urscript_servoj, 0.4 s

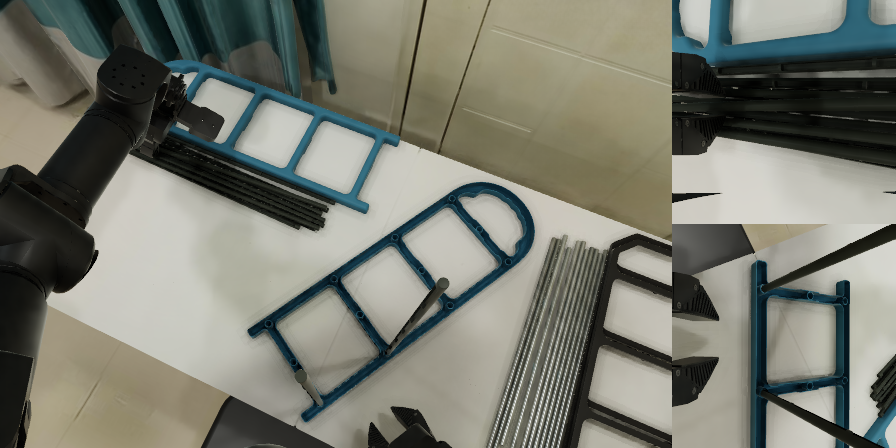R joints -34 -62 95 -140 -55 33 -33, 186 -45 69, 29 50 -81, 86 -50 0, 35. L joints -44 41 -31 -41 -63 -2 -72, 480 589 35, 0 40 -92, -100 -7 -3, 17. Camera 150 28 888, 35 16 -92, 42 -91 0
servoj([-0.5995, -1.0892, 1.6522, -2.4503, -0.9540, 0.5826, -0.5727]) # right
rq_move(172) # right
servoj([-0.7704, 0.7151, -0.5345, -0.7077, -1.1039, -0.0287, -1.2592]) # left
rq_move(215) # left

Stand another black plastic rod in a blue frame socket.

rq_move(173) # right
servoj([-0.7904, 0.6955, -0.5453, -0.6504, -1.1122, -0.0391, -1.2281]) # left
